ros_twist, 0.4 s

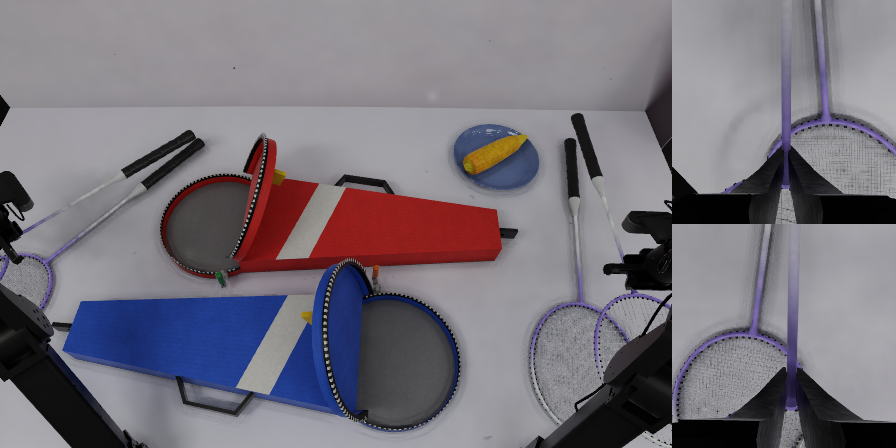R 310 -519 109, 7 0 -100, 0 -100 0, 8. L 402 612 92, 25 10 -96, -71 -66 -25, 8. Camera -41 -2 880, 52 1 -85, 1 -100 0

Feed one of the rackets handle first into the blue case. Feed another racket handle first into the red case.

right_twist: {linear: {x: -0.043, y: 0.000, z: 0.002}, angular: {x: 0.00, y: 0.00, z: 0.71}}
right_gripper: {position: 0.000}
left_twist: {linear: {x: -0.090, y: 0.046, z: 0.026}, angular: {x: 0.08, y: 0.07, z: -0.61}}
left_gripper: {position: 0.000}
